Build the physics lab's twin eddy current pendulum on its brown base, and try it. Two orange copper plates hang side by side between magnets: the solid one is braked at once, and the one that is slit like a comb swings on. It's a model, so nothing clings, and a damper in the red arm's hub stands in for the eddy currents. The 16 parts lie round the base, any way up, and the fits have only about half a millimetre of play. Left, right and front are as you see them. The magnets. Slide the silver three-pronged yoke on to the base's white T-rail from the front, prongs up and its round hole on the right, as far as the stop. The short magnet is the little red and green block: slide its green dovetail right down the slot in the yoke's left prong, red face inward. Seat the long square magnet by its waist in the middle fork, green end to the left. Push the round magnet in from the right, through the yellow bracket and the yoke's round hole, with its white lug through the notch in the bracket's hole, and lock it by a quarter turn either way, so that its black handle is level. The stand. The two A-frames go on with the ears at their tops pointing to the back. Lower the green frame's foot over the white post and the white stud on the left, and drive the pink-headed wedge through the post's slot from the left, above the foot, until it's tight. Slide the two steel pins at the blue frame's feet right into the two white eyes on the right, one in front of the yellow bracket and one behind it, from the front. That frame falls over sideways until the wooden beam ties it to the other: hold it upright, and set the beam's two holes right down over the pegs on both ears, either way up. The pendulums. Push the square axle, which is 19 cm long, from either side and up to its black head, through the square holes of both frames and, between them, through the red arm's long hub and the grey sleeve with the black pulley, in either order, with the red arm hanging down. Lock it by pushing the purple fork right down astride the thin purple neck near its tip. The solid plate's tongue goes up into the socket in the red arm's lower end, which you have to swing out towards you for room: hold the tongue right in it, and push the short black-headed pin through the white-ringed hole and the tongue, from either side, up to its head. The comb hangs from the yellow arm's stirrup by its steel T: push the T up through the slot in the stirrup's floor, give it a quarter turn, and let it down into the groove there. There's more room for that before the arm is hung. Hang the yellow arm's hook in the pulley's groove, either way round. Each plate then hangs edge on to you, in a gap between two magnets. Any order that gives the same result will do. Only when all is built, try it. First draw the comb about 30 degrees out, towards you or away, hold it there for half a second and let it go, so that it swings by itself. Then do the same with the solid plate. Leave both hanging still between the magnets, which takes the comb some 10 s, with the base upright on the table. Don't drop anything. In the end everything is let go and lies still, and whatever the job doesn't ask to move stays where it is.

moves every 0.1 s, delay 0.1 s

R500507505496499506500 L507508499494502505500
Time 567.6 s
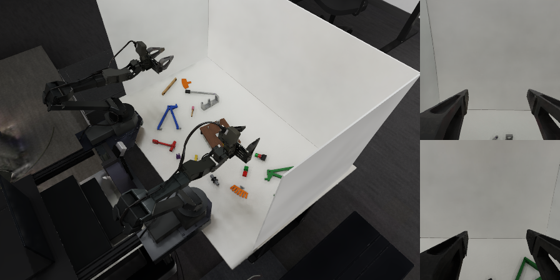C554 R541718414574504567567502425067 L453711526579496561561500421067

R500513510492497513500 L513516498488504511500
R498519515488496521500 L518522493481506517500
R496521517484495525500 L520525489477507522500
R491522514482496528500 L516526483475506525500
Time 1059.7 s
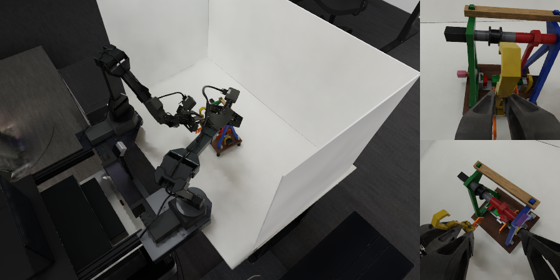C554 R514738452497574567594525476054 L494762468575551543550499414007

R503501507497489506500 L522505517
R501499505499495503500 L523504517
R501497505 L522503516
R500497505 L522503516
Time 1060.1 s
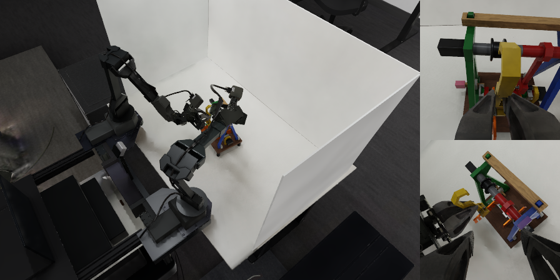C554 R515739453485577562595530486054 L502763473574551543551498414007

R500497505 L513503511
R500497504 L506502507
R500498503 L501501503
R500499502 L500500502
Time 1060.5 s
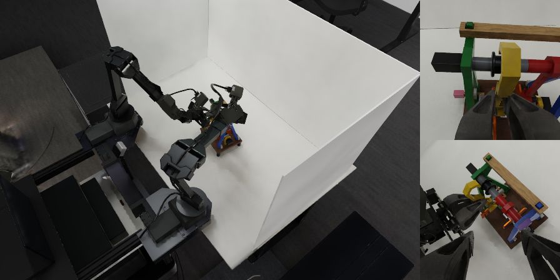C554 R515739454484576562595530487054 L506764476574551543551498414007

L499501503
L499500503
L499500503
L499501503
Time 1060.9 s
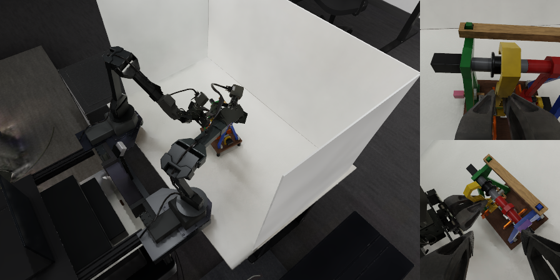C554 R516738454484576563594530487054 L506764476574551543550499414007

L499501502
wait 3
L499504500
L499507500
L499506500
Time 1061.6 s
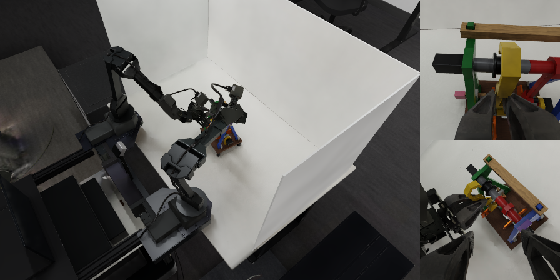C554 R516738454484576563594530487054 L506764476574551543551499414007

L499507500
L499508500
L498507500
L498507501
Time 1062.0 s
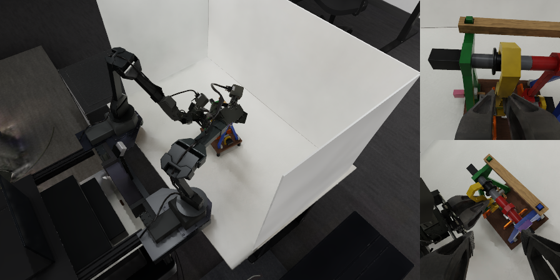C554 R515738454484576563594530487054 L506766476574551543551499414007

L498509501
L498507501
L498504501
L498503500
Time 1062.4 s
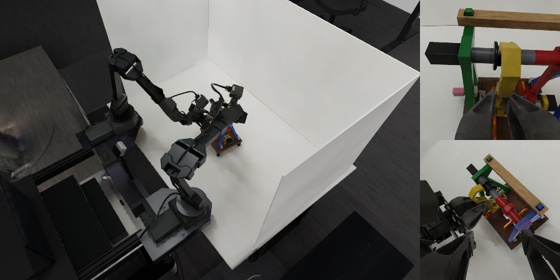C554 R515738454484576563594530487054 L506768476574551543551499414007

L498502501
L498501501
L498501501
hold
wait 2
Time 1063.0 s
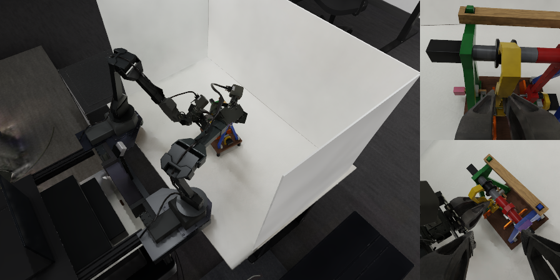C554 R515738454484576563594530487054 L506769477574551543551499414007

hold
L501499499
L502499499
L503499499
L503499499
L504499499
L505499499
L506499500
L506499500
L506500500500501500494
L507500500
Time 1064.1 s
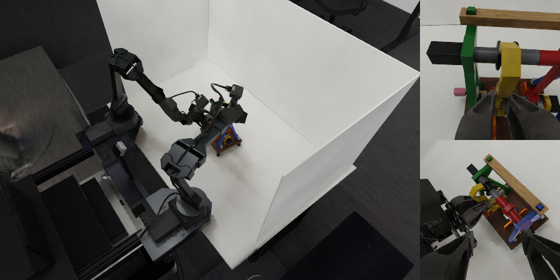C554 R515738454484576563594530487054 L507769477574551544551499414007

L506500499
L504500499
L503500498
L503500498
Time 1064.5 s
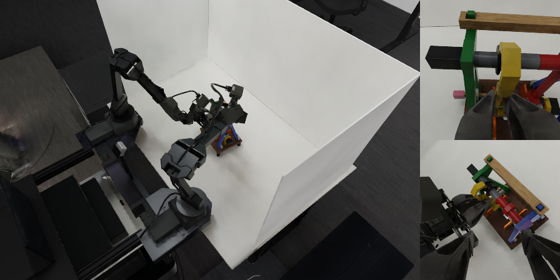C554 R515738454484576563594530487054 L507768478574551543551499414007

L503501498
L503501498
L502501498
hold
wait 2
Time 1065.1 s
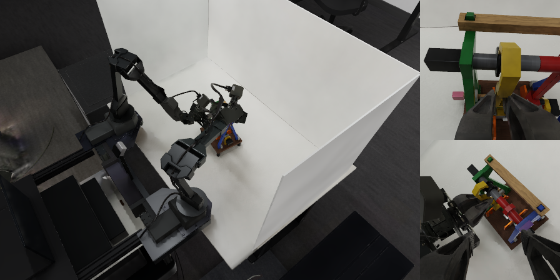C554 R515738454484576563594530487054 L508768478574551543551499414007

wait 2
L502501501
L505501502
L505501502
L507499504
L508497505
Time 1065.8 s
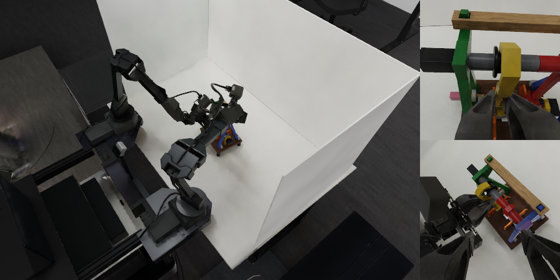C554 R515738454484576563594530487054 L509769477574552543550499414007

L507498505
L505497503
L503496502
L503495502
